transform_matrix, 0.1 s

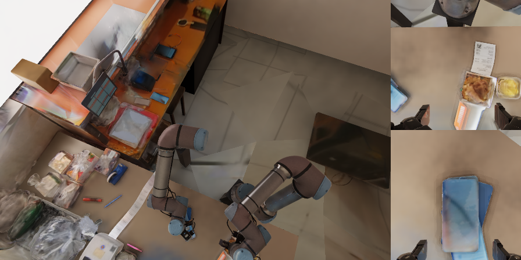R 426 130 142, -1 5 -100, -81 58 4, 88. L 300 407 316, 0 0 -100, -34 94 0, 88. Camera 296 129 1608, -26 -24 -93, -68 73 0
right matrix: -0.584 -0.811 -0.012 0.426 -0.811 0.583 0.050 0.130 -0.034 0.039 -0.999 0.142; gripper: 0.088
left matrix: -0.941 -0.339 -0.001 0.300 -0.339 0.941 -0.002 0.407 0.002 -0.002 -1.000 0.316; gripper: 0.088

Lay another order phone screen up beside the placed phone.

right matrix: -0.573 -0.820 -0.012 0.424 -0.819 0.572 0.049 0.141 -0.033 0.038 -0.999 0.132; gripper: 0.087
left matrix: -0.941 -0.338 -0.002 0.300 -0.338 0.941 -0.002 0.408 0.002 -0.001 -1.000 0.316
